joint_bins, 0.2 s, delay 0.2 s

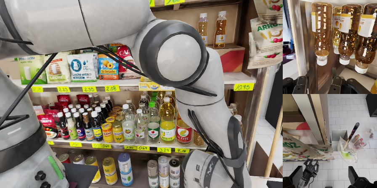R joints -5 -63 -7 -162 -2 127 -8, 349 -370 615, 47 -1 -88, -3 -100 -1, 88. L joints -68 86 2 -87 144 82 0, 425 -255 130, 82 -51 25, 53 84 -3, 40. Camera -206 -14 556, 91 20 -37, 18 -98 -8

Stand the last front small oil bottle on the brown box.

128 128 128 128 128 128 128 255 128 128 128 129 129 128 129 115
